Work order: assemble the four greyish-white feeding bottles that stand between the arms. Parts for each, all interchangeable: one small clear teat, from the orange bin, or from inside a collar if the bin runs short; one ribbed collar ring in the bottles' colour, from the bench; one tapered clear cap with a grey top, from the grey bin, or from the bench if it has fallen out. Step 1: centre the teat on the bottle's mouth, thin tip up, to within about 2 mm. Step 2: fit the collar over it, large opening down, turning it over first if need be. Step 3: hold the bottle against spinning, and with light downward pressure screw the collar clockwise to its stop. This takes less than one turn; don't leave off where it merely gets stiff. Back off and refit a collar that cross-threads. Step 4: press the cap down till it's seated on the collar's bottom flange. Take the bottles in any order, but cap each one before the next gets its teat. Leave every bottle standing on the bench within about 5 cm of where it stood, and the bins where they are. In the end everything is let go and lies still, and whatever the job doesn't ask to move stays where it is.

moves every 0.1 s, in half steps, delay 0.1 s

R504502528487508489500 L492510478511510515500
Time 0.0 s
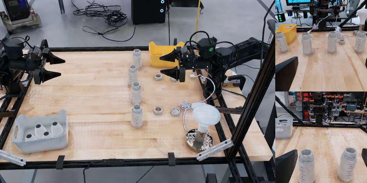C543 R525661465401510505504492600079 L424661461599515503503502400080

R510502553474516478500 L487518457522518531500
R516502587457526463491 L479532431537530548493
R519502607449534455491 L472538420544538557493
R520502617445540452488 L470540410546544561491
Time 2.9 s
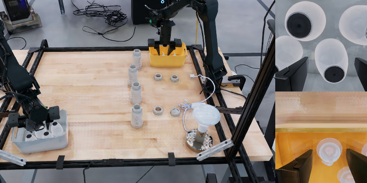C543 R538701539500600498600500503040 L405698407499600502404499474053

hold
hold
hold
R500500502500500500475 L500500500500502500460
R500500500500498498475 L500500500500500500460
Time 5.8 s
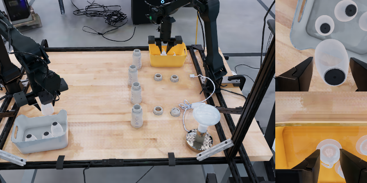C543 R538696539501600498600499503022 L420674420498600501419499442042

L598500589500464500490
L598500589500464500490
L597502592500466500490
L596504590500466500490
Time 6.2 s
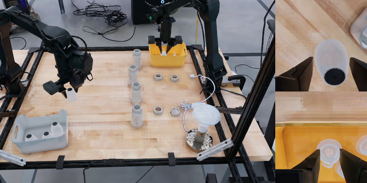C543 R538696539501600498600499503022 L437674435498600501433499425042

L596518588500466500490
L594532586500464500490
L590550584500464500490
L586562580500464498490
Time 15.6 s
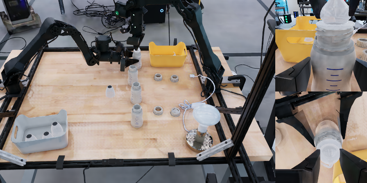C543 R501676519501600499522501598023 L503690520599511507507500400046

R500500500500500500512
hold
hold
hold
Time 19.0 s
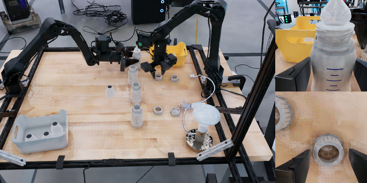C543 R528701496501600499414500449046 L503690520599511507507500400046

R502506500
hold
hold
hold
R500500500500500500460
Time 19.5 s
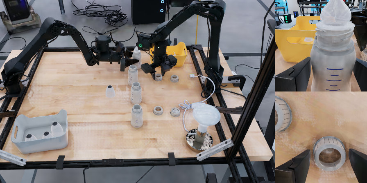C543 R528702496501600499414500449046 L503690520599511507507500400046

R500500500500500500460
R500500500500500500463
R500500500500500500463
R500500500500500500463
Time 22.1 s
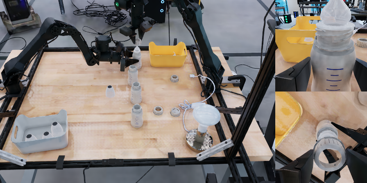C543 R501668520501600498428500430038 L503690520599511507507500400046

R498544500
R500526498
R500508500
hold
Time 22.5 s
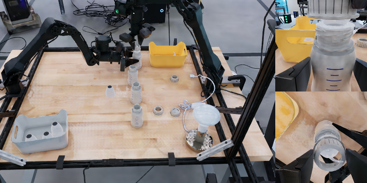C543 R501674520501600499428499430038 L503690520599511507507500400046

hold
hold
hold
R500504500
R502508498
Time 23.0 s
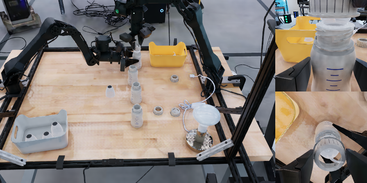C543 R501674520501600498428500430038 L503690520599511507507500400046

R502506496
R502508498
R500508498
R500508498
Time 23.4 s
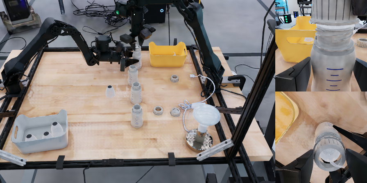C543 R501675520501600498428500430038 L503690520599511507507500400046

R500508500
R500510500
R500510500
R500508500
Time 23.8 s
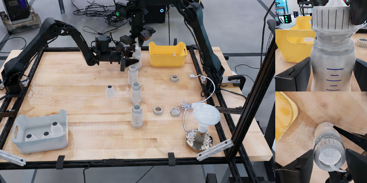C543 R501677520501600498428499430038 L503690520599511507507500400046

R500508500
R500510500
R500500500
R500500500
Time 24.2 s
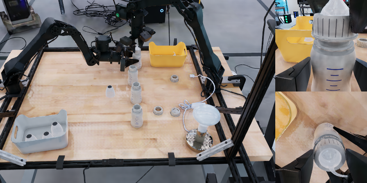C543 R501678520501600498428499430038 L503690520599511507507500400046

hold
hold
hold
hold
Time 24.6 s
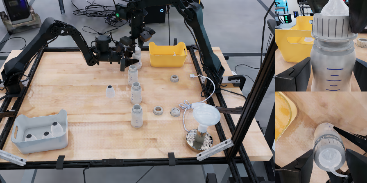C543 R501678520501600498428499430038 L503690520599511507508500400046

R500500500500528500490
R500504500500556500490
R500506500500588500490
R500506500498602500490
R500506500498610500490
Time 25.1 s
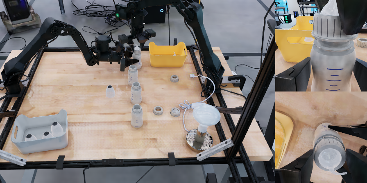C543 R501678520500600499405500467038 L503690520599511507508500400046

R500506500498608500490
R500504500498606500490
R502504498498608500490
R502504500498610500490
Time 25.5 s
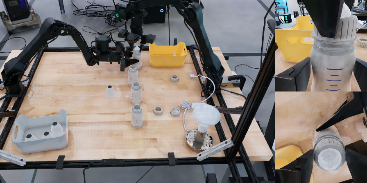C543 R501679519500600499409500541038 L503690520599511507508500400046

R502504500498610500490
R500504500498610500490
R502504498498608498490
R500504498498608498490
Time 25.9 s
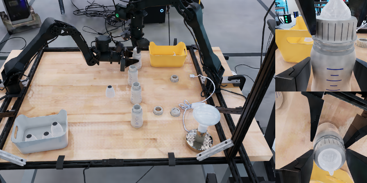C543 R501679519500600499463501593038 L503690520599511507507500400046

R500504498498608500490
R500502500500592500490
R502504500498576500490
R502504498498568500490
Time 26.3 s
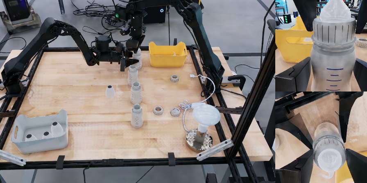C543 R501679519501600500531500595038 L503690520599511507507500400046

R502506498498568500490
R500504498500570500490
R502504498498568500490
R502504500498568498490
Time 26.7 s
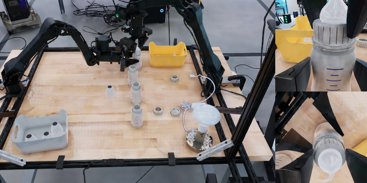C543 R501680519501600500571500570038 L503690520599511507507500400046

R502504500498568498490
R500502500500568500490
R500502498500570500490
R500502498498570500490
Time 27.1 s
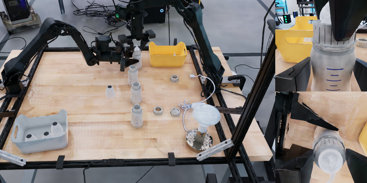C543 R501680519501600500597499524038 L503690520599511507507500400046

R502502498498568500490
R500500500500500500490
R500500500500500500490
hold
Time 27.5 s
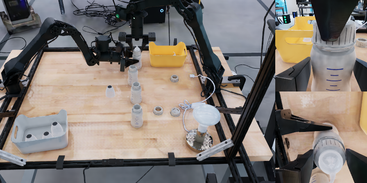C543 R501680519501600499600499504038 L503690519599511507507500400046

R500500498500514500490
hold
hold
R500500498498498500514
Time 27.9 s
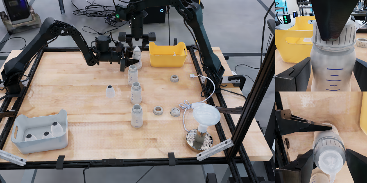C543 R501680519501600500600499500038 L503690519599511507507500400046

R500500498500498500513
R500500498500500500512
hold
hold
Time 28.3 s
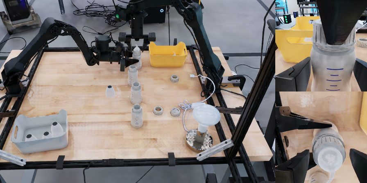C543 R501680519502600499600498501049 L503690520599511507507500400046

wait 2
R498472500
R500444500
R500424502500498500500
R500420500500494500500
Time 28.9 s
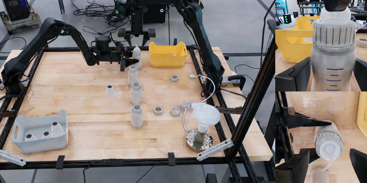C543 R501673519502600499600498501049 L503690520599511507507500400046

R493442486500488504500
R486464473502484506500
R466486438502470504500
R452492411502456502500
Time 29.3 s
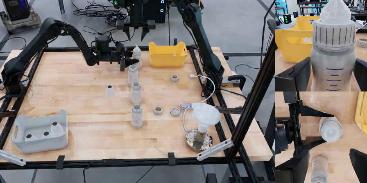C543 R497662513499600500599501512049 L503690520599511507507500400046

R445496394500450502500
R442500390502452504500
R442508390502454504500
R440514392502452506500
